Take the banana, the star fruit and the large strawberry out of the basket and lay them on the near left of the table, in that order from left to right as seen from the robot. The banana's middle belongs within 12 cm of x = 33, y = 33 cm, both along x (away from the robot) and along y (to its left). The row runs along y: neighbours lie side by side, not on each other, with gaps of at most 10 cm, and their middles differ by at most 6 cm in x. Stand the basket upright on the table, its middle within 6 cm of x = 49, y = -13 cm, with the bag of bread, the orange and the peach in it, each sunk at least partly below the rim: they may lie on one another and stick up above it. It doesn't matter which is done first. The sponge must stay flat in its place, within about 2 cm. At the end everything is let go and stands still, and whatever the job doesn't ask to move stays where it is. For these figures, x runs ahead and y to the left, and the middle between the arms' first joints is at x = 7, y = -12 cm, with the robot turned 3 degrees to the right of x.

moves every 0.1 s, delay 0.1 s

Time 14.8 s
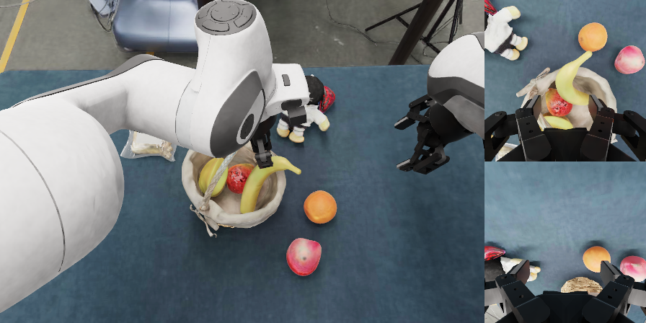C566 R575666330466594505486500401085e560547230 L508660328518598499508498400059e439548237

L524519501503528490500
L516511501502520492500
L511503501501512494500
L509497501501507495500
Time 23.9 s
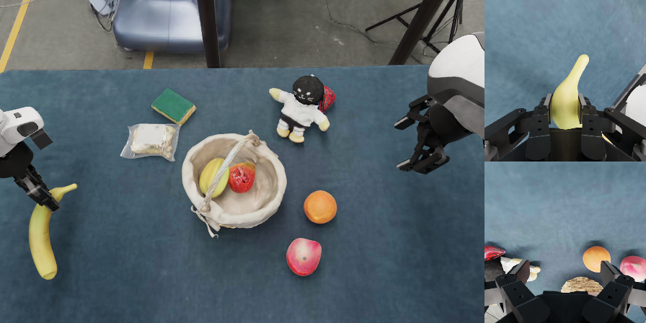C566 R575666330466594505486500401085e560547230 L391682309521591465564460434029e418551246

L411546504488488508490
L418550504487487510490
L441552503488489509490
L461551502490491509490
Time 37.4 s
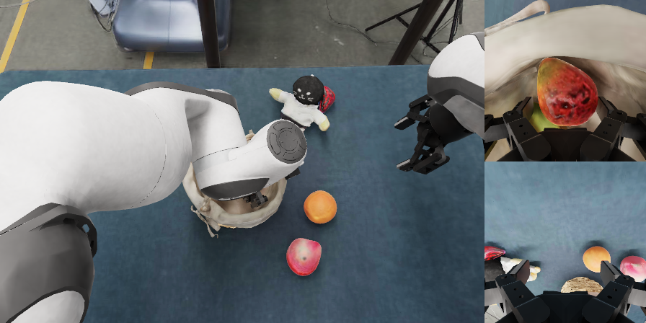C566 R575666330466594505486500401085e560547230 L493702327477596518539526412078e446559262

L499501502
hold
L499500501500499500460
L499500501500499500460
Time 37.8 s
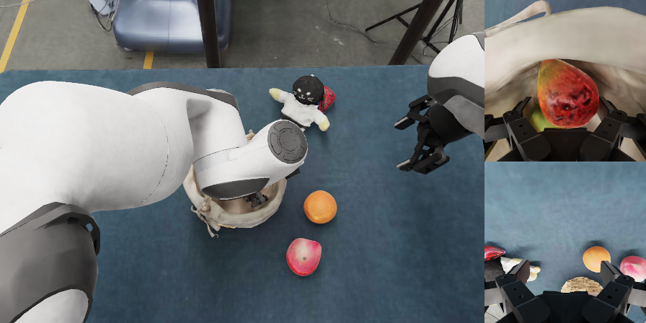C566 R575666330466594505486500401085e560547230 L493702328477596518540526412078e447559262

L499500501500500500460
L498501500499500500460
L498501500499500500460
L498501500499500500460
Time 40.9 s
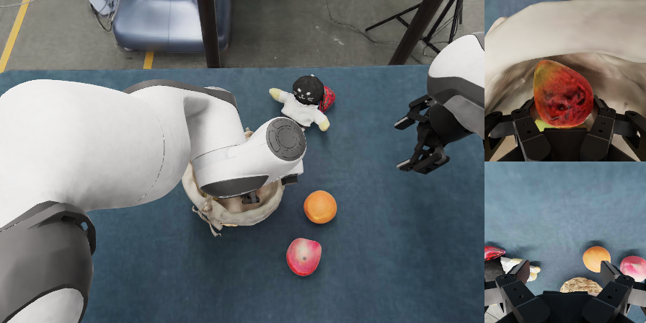C566 R575666330466594505486500401085e560547230 L493701328477596518511521403061e446559262

L501484483492526503490
L500480484492526504490
L499477485492526504490
L499473485493526504490
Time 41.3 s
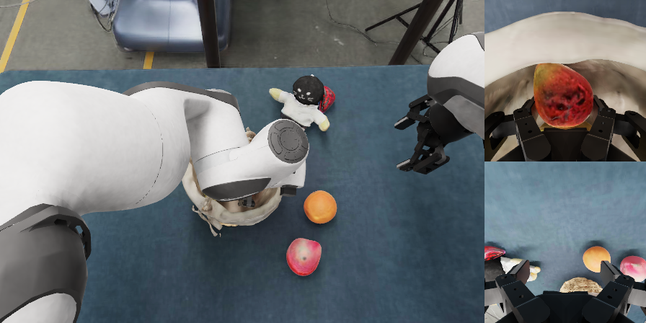C566 R575666330466594505486500401085e560547230 L495701326479596517485514402061e445558262

L498469486494525505490
L497463486494525505490
L497459485494525505490
L498453485495523504490
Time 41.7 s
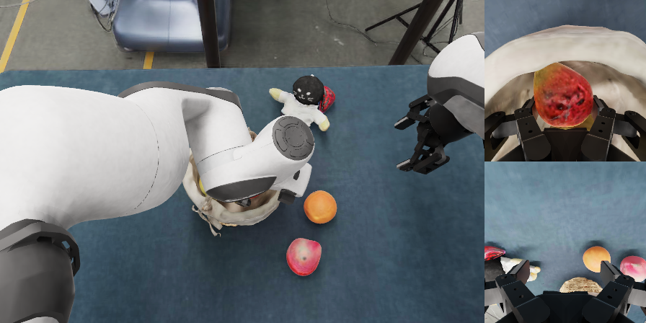C566 R575666330466594505486500401085e560547230 L497696325479597516461506408061e444557259

L498449484496520504490
L496447483497515503490
L495447482498511502490
L494448481498507500490
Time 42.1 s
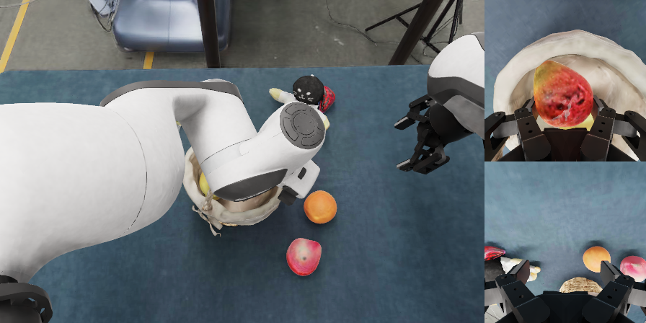C566 R575666330466594505486500401085e560547230 L500685323480597515445502416061e443553251

L493449481498505499490
L493450480497503497490
L493450478495503496490
L486458457493502496490
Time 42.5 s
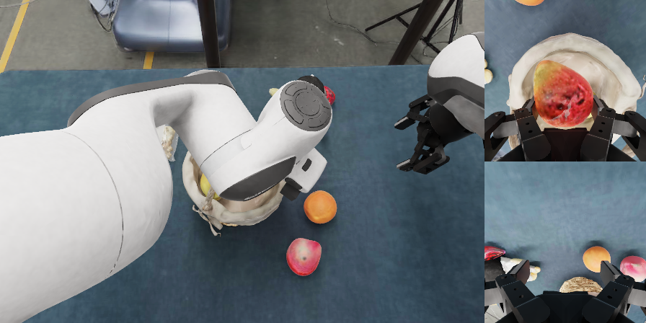C566 R575666330466594505486500401085e560547230 L501673321483598513443501418061e441549239

L479467437492502496490
L462485421492502496490
L448499411492502496490
L428513419493502496490
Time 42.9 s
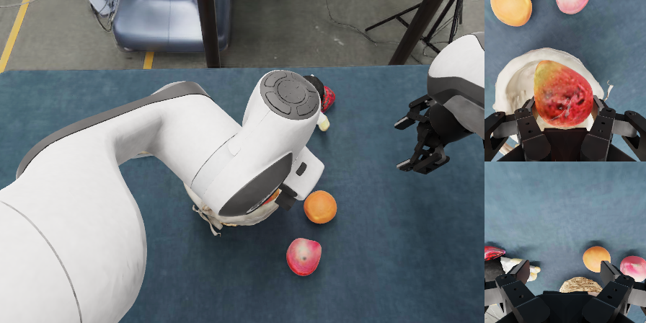C566 R575666330466594505486500401085e560547230 L498666308488599502443495418061e439547225

L415522431494502496490
L406528451495502495490
L405532468495501494490
L407534485496501493490
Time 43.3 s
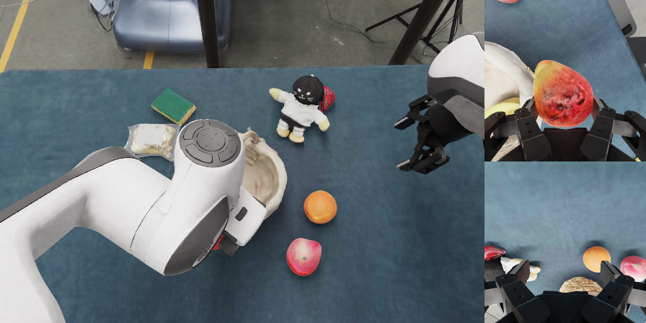C566 R575666330466594505486500401085e560547230 L475674290489599493443488419061e432547208

L410535497496501493490
L412537511496501494490
L412538520495501495490
L420544527493502495490
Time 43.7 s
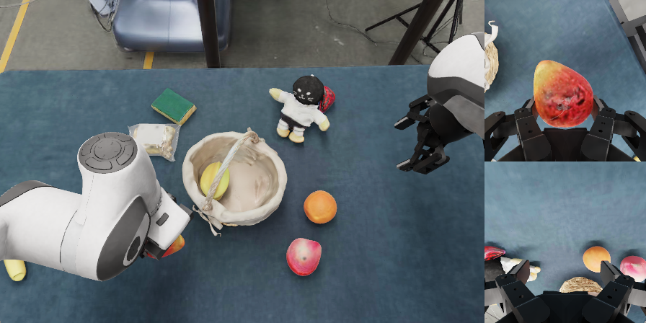C566 R575666330466594505486500401085e560547230 L448684290495599489443488419061e429547209

L428551531491502495490
L451555526491502496490
L470556521492503497490
L488547514494503498490
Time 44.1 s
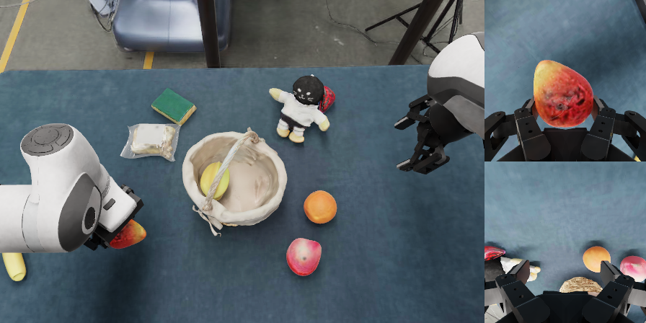C566 R575666330466594505486500401085e560547230 L426696297499599483444486419061e428547229

L498536508496504498490
L501519505498504498490
L501506504500504498490
L500498503501503499524
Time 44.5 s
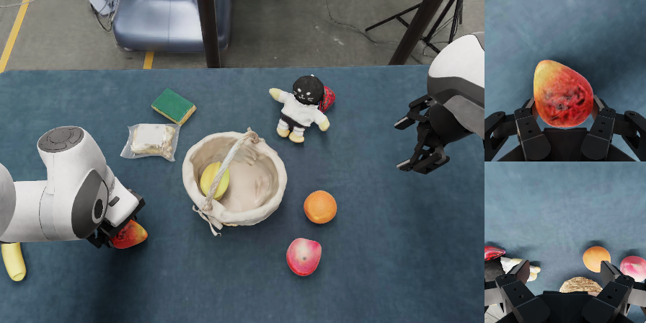C566 R575666330466594505486500401085e560547230 L425708299500597477443481420061e427550248

L500495503502503499524
L501495502502503499524
L501495501502503499519
L501495501501503499507
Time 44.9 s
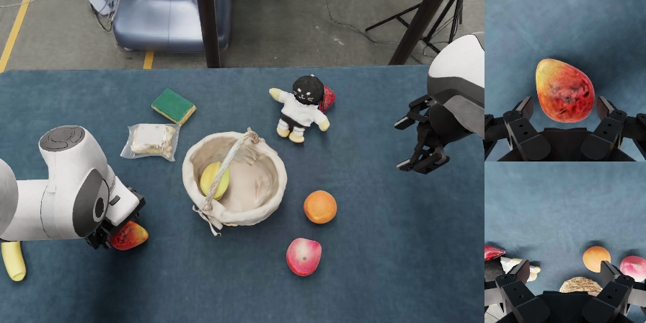C566 R575666330466594505486500401085e560547230 L425709300500597478443481420081e427551250

L501495501501503499500
L501495501501503499500
L501495501501503499500
L501495500501503499500
L501495500
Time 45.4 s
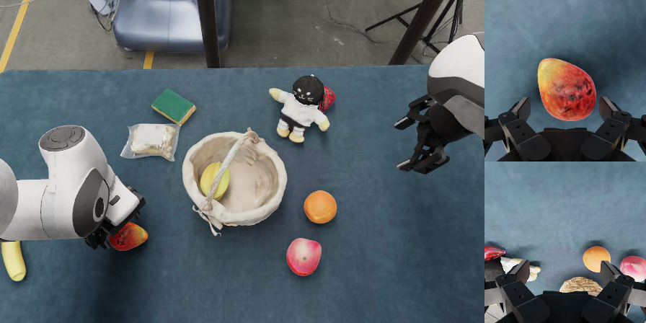C566 R575666330466594505486500401085e560547230 L425708300500597478443482420085e427551250

L501495500
L501495500
L501495500
L500495499
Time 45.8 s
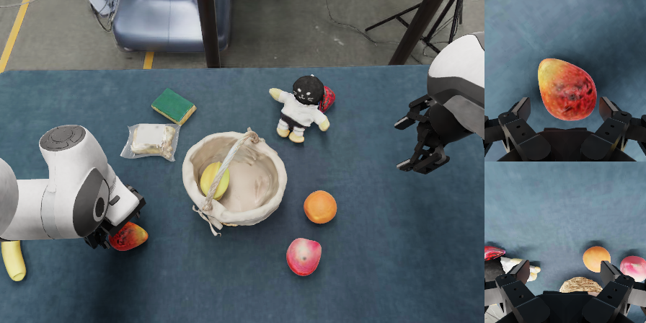C566 R575666330466594505486500401085e560547230 L425708300500598478441482421085e427551249

L499495499
L499496498
L500497497
L500498497
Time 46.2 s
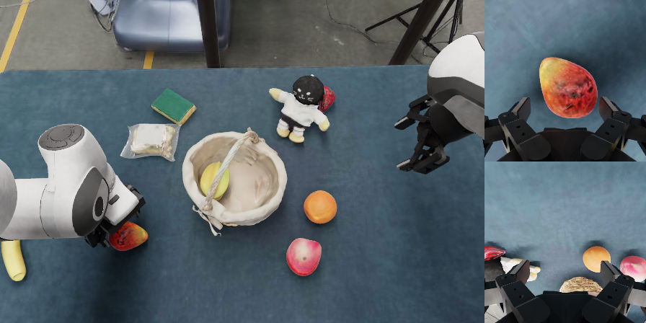C566 R575666330466594505486500401085e560547230 L425708301500598479441483421085e427551249

L500498497
L500498497
L500498497
L500498497
L500498497
L500498497
L501498496
L501499496
L501499497
L501500498
hold
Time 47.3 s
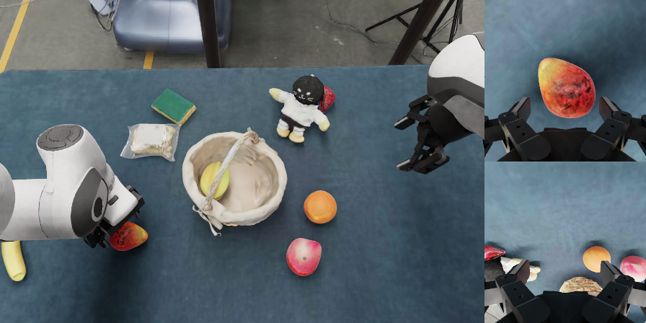C566 R575666330466594505486500401085e560547230 L425707300500598479441483421085e427550248

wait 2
L500494500
L500488501
L501471505501499501460
L502455508502500502460
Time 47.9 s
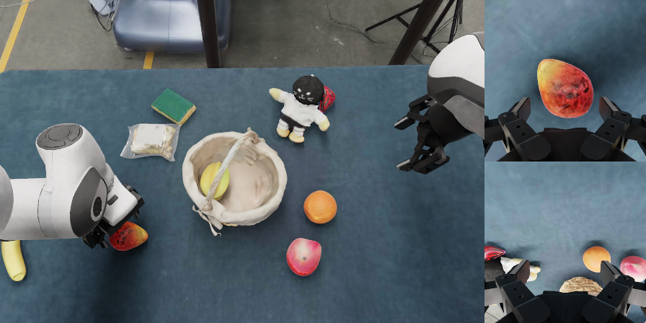C566 R575666330466594505486500401085e560547230 L425706300500598478441482422084e427550245

L520442501504500506460
L537434493506501510472
L556435484508501513486
L569440476508501514500
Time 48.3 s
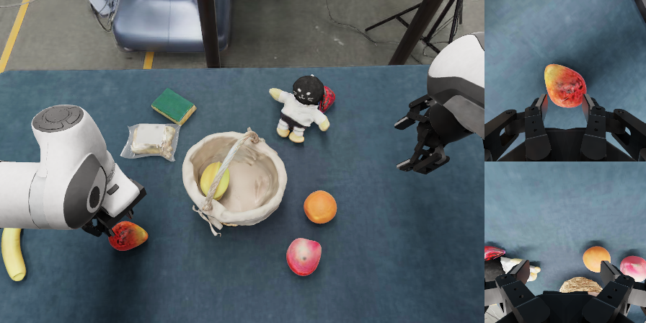C566 R575666330466594505486500401085e560547230 L430691300496598479440481422043e429547230

L575446476509501514500
L578451479508500512500
L582456489508500511500
L587460497506499509500
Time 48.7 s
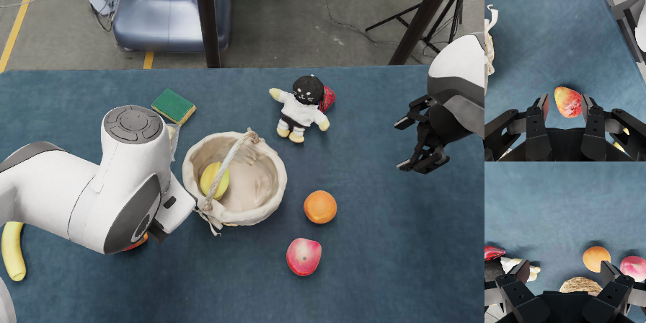C566 R575666330466594505486500401085e560547230 L451675293480597488441478422041e432548207

L591464512506499509500
L595469522504499509500
L592481538504500511500
L588493552503500513500
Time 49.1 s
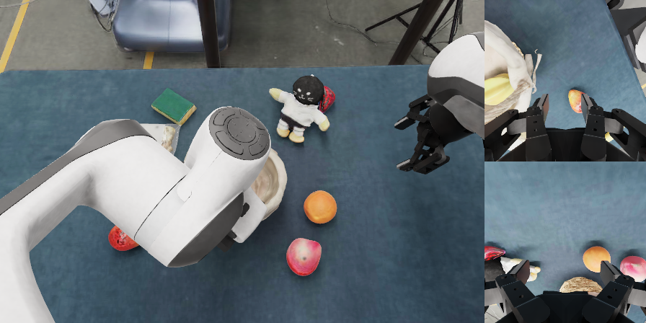C566 R575666330466594505486500401085e560547230 L473661294468595498442479421041e435548206

L573512557501499512500
L559527558499498511500
L540535546498497508500
L526536533498497506500
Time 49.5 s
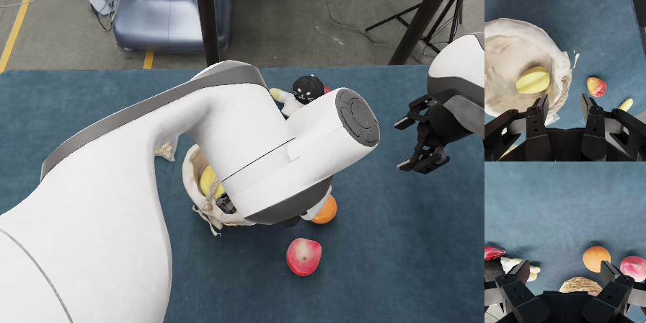C566 R575666330466594505486500401085e560547230 L490659307454589506443476421041e441548227

L519527519499497503500
L514516510
L513507506
L511503505
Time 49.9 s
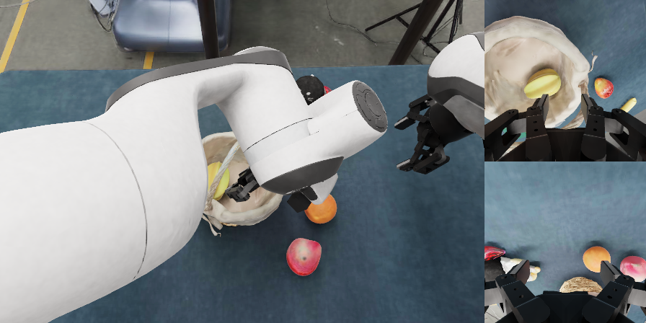C566 R575666330466594505486500401085e560547230 L493666312450587503445472421041e444551243

L511504504
L510505504
L510506503
L510506503
L510506503
L510506503
L510506503
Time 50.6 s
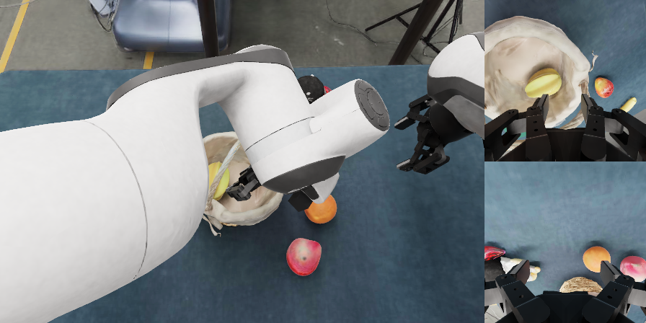C566 R575666330466594505486500401085e560547230 L493665312450587504445472421041e444551243

L510506503
L509506503
L506506502
L503505502
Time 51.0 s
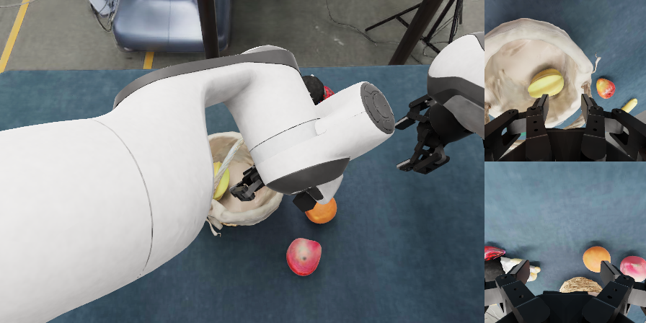C566 R575666330466594505486500401085e560547230 L495665313450587505446474420041e445551244

L502504502
L502503502
L502503502
L502503502
L501503502
L501503501
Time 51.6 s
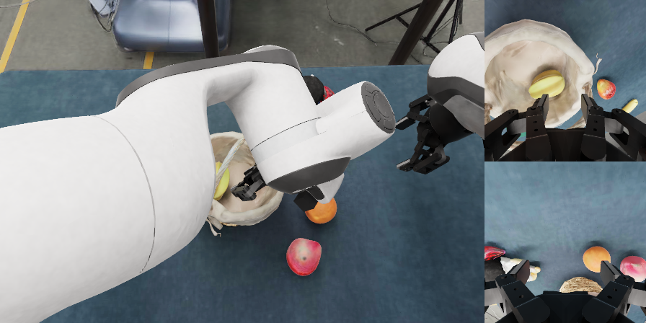C566 R575666330466594505486500401085e560547230 L496666313451587505446473420041e445551245

L501502501
hold
hold
hold
